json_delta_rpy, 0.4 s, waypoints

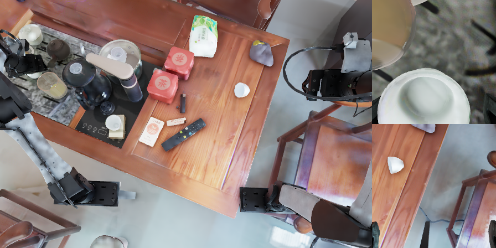R 273 -353 316, 47 -1 -88, 2 -100 2, 98. L 471 620 -11, 31 9 -95, 27 -96 0, 86. Camera -6 -11 819, 31 0 -95, 4 -100 1

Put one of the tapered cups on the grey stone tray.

{"right": {"position": {"x": 0.0, "y": 0.1, "z": 0.1}}, "left": {"position": {"x": -16.8, "y": 3.2, "z": 56.7}, "rotation": {"roll": 0.0, "pitch": -0.3, "yaw": 0.4}, "grip": 0.93}}
